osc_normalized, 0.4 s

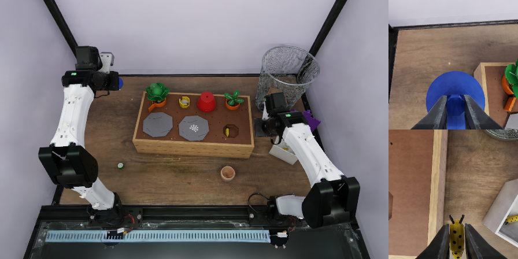R 301 -269 165, 45 -1 -89, 1 -100 1, 13. L 450 317 288, 69 -5 -72, -7 -100 0, 15. Camera -177 4 938, 53 0 -85, -1 -100 0

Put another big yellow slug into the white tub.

[-0.015, -0.325, -0.108, 0.003, -0.028, 0.022, 0.74, 0.000, 0.000, 0.000, 0.000, 0.000, 0.000, 1.00]
